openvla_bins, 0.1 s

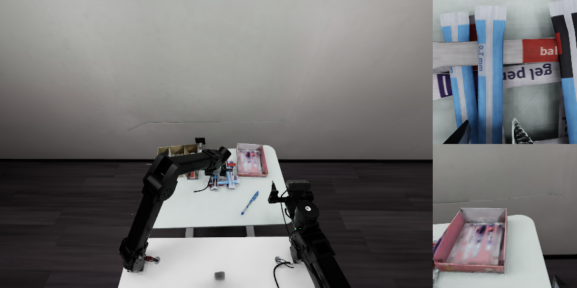R 283 169 729, -5 -60 79, 100 2 8, 88. L -3 156 940, 3 35 94, 100 3 -4, 32. Camera 863, -3 -64 -77

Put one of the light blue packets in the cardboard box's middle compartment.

128 128 128 128 128 128 255 128 128 128 128 128 128 90
